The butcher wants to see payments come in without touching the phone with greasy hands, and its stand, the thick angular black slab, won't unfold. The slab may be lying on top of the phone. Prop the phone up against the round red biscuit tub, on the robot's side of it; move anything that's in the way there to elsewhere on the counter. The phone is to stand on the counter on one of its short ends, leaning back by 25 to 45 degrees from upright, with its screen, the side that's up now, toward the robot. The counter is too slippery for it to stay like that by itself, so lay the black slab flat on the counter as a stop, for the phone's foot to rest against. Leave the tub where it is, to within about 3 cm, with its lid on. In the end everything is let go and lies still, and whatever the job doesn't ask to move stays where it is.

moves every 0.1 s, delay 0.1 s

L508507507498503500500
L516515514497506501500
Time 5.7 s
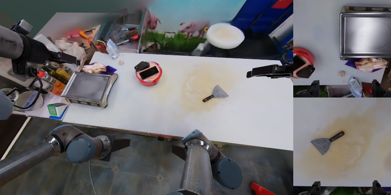C566 R608588314503588548400498508088 L408584337509587548401501516087

L533530529494512502500
L546544542491518503500
L559556552489522504500
L567564559487525504500
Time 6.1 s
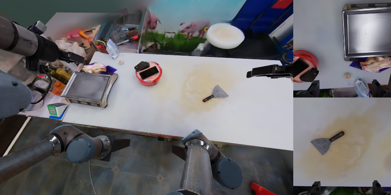C566 R608588314503588548400498508088 L415590343511589544403500524087

L571568563486527505500
L573569565486528506500
L574570566487528507500
L574571567487529508500
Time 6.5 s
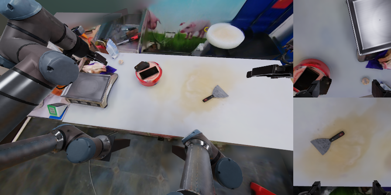C566 R608588314503588548400498508088 L433608360516595528412500547087

L575571567488529509500
L575572567488529509500
L575572567489529510500
L575572567489529511500
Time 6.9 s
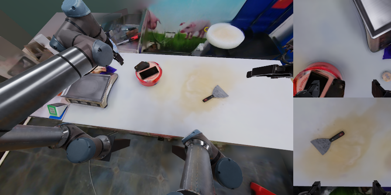C566 R608588314503588548400498508088 L449622374514598517424500565087

L574573567490527511500
L574574566491526511500
L566574560493525511500
L559573554493524511500
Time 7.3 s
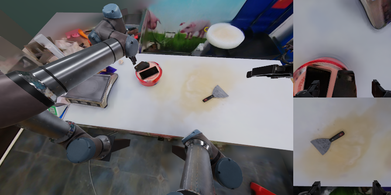C566 R608588314503588548400498508088 L469642392507600505443500582087

L543564539495518508500
L530556526497513506500
L517539515498507503500
L509525508499504502500
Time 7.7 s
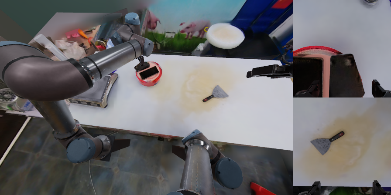C566 R608588314503588548400498508088 L478655401501600500455500589087

L505514504
L503507502
L502504501
L501502501
